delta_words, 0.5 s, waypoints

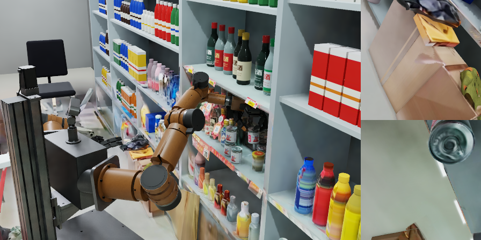R 352 742 1890, -5 89 -46, -76 27 60, 35, tips -92 -75 148, -112 -131 142, -67 -125 145, -38 -90 42, -19 -109 34. L -474 1172 2530, 58 60 55, 45 -80 40, 151, tips -95 46 167, -184 208 115, -160 232 111, -37 91 43, -19 109 35. Base. Head -30 19. Camera 893, 0 34 94, 100 0 0

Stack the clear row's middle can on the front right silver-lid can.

R left 27 up 4 near 68 ccw 9 tipright 1 close 2t500500500i500500500m500500500r500500500l500500500 L right 0t501500500i501500501m500500500r500500499l500500500 B500500500 E501500
